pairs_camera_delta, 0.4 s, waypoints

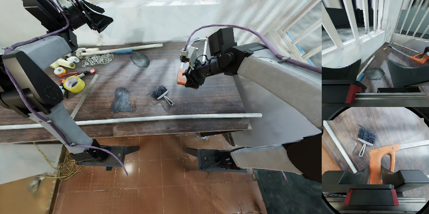R 136 -126 499, -59 2 81, 42 -85 32, 37. L -245 -409 431, 80 -60 9, 59 75 -31, 87. Camera 571, -1 -34 -94

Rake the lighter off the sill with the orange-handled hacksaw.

R: position x=-1 y=-81 z=+38 rotation rx=+0.0 ry=-3.7 rz=+3.4 grip=-37 | L: position x=+0 y=+0 z=+0 rotation rx=-0.1 ry=+0.0 rz=+0.0
